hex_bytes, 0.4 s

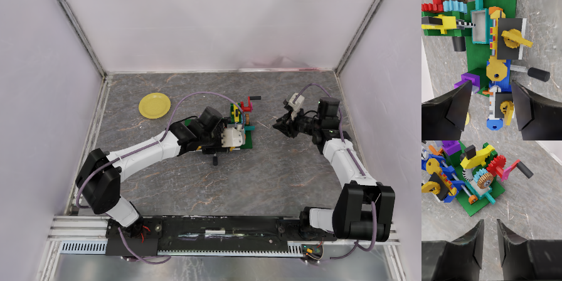R 216 787 499, -72 39 57, 60 -6 80, 21. L -9 819 464, 49 75 44, 4 48 -88, 61. Camera 962, -3 88 48, 100 3 0

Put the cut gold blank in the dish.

7FA83A77F7B58748B7C4580B8057F5800800800495
